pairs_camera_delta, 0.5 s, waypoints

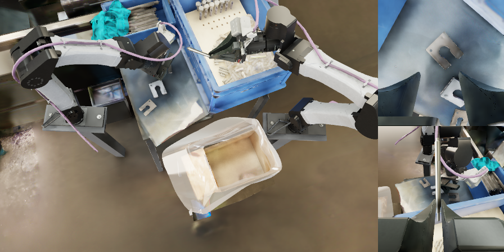R 70 -210 856, -99 12 10, -11 -98 14, 8. L -119 -214 1078, 29 -20 94, 83 53 -14, 68. Camera 1024, 0 -26 -97

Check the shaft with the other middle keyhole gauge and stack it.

R: position x=+0 y=+0 z=+0 rotation rx=+0.1 ry=+0.0 rz=+0.0 grip=-8 | L: position x=+17 y=-20 z=-5 rotation rx=+3.7 ry=-2.4 rz=-28.4 grip=+1
